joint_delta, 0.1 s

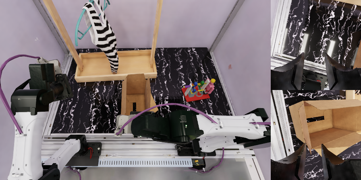R joints 89 76 79 -57 26 -14, 81 -4 261, 44 54 -72, 88 -9 47, 30. L joints 0 54 77 -71 -11 -10, 201 336 290, 67 19 -72, 26 -97 -2, 43. Camera -118 7 853, 51 2 -86, 0 -100 -2

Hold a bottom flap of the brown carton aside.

R510520512530495458501 L538490496507564561501
